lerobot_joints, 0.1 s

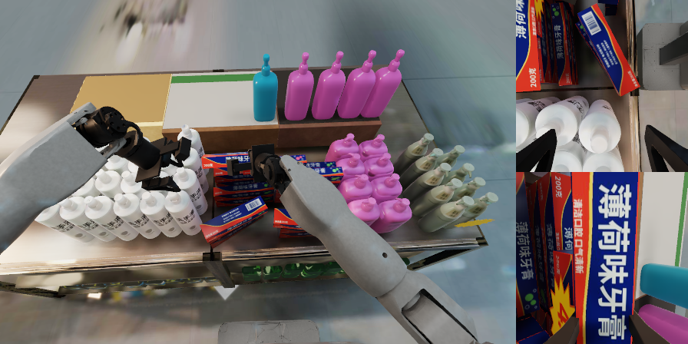R joints -17 -13 40 95 62 -27 50, 607 59 278, 64 31 -71, 73 5 68, 30. L joints 27 64 -40 -109 5 29 73, 488 254 379, 0 -43 -90, -100 0 0, 70. Torso joints -39. Base. Head 0 58. Camera 161 61 934, 52 -2 -85, -2 -100 1
{"right_j1.pos": -16.6, "right_j2.pos": -13.3, "right_j3.pos": 40.4, "right_j4.pos": 94.6, "right_j5.pos": 61.7, "right_j6.pos": -27.3, "right_j7.pos": 50.0, "right_grip.pos": 34, "left_j1.pos": 27.5, "left_j2.pos": 63.9, "left_j3.pos": -39.9, "left_j4.pos": -108.7, "left_j5.pos": 4.9, "left_j6.pos": 29.5, "left_j7.pos": 72.7, "left_grip.pos": 78, "t1.pos": -39.1, "forward.pos": 0.0, "left.pos": 0.0, "turn_left.pos": 0.0, "pan.pos": 0.0, "tilt.pos": 58.2}

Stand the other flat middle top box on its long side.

{"right_j1.pos": -16.4, "right_j2.pos": -13.3, "right_j3.pos": 40.6, "right_j4.pos": 94.5, "right_j5.pos": 61.7, "right_j6.pos": -27.2, "right_j7.pos": 50.0, "right_grip.pos": 16, "left_j1.pos": 26.3, "left_j2.pos": 65.2, "left_j3.pos": -39.2, "left_j4.pos": -109.4, "left_j5.pos": 5.1, "left_j6.pos": 29.1, "left_j7.pos": 72.3, "left_grip.pos": 79, "t1.pos": -39.1, "forward.pos": 0.0, "left.pos": 0.0, "turn_left.pos": 0.2, "pan.pos": 0.0, "tilt.pos": 58.3}
